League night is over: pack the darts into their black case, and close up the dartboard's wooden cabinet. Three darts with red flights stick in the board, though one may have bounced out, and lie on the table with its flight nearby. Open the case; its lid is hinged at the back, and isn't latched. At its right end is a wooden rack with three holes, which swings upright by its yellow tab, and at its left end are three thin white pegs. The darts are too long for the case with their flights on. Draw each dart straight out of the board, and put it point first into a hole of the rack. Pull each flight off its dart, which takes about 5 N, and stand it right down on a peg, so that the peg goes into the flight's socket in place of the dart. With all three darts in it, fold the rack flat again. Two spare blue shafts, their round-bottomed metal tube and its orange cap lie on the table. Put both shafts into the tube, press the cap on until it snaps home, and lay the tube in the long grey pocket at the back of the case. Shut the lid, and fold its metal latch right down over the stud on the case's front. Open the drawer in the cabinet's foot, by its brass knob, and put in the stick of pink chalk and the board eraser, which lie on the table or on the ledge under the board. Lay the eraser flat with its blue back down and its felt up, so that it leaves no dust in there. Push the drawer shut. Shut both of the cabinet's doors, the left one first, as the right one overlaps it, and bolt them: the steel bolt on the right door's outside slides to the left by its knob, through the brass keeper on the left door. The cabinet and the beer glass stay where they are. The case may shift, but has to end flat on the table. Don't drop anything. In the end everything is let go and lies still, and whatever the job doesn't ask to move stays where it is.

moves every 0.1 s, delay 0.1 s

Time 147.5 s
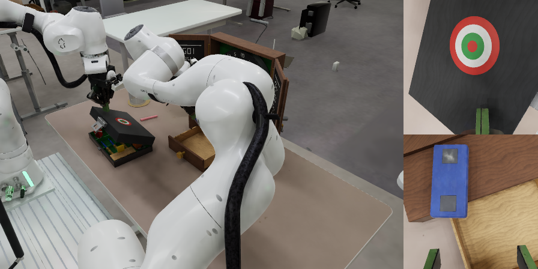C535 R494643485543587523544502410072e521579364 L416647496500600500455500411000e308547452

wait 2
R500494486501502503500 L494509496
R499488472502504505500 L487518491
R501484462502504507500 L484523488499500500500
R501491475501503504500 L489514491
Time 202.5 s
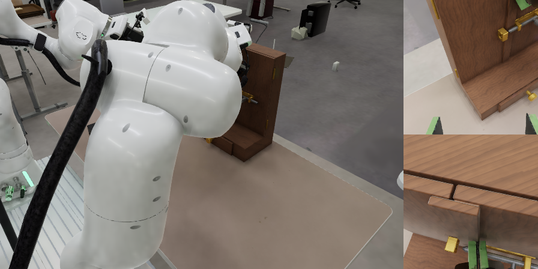C535 R532614497534574558587500450000e488548348 L471606506580558517521499402082e321543454

hold
hold
hold
hold
hold
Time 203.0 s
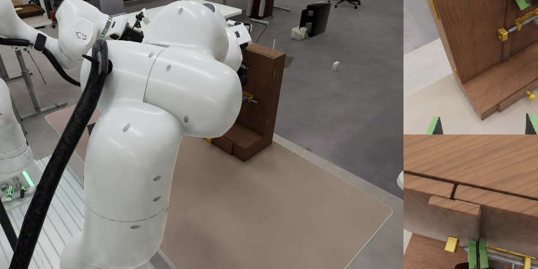C535 R532614498534574558587499450000e488548348 L471606506580558517521499402082e321543454

R501504489501503500500
R501510477502507500500
R510513467501509499500
R515511468501509499500
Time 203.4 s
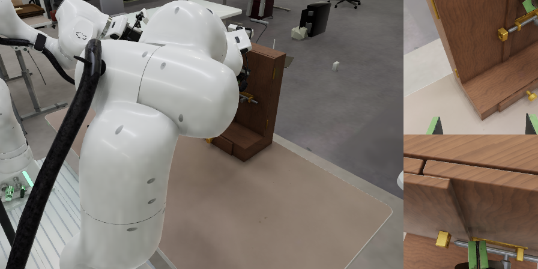C535 R534617492538573557583500444000e487547346 L471606506580558517521499402082e321543454

R519509473500508499500
R516516476500507499500
R515522477500507499500
R510516484501504499500
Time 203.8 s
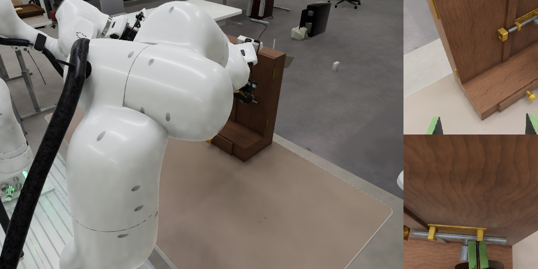C535 R541623482545573552576500435000e485545342 L471606506580558517521499402082e321543454

R501516496
R496518503
R496517503
R496505505
